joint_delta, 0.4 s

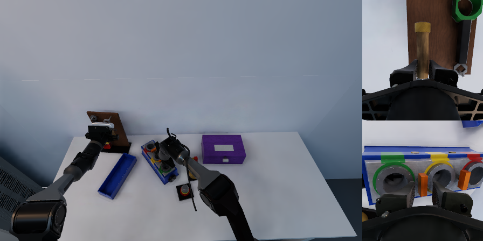R joints 38 128 -111 0 58 90, 417 25 102, 27 19 -94, 74 59 33, 25. L joints 2 97 -58 19 -22 -18, 507 274 249, 97 -10 -24, 10 99 0, 20. Camera -60 -53 916, 67 -2 -74, -3 -100 0

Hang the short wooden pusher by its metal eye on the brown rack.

R502498504511491502499 L498504497497507496488
